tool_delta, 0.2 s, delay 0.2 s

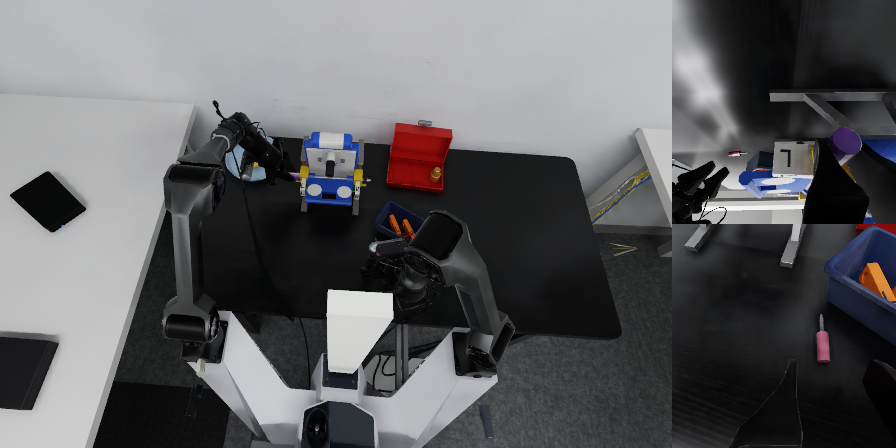R 140 940 389, -16 68 71, 98 4 19, 53. L -118 878 620, 53 85 -1, 7 -3 100, 20. Camera 988, 2 89 46, 100 -2 0

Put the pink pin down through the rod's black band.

R493506505497498496501 L500500500500500500489
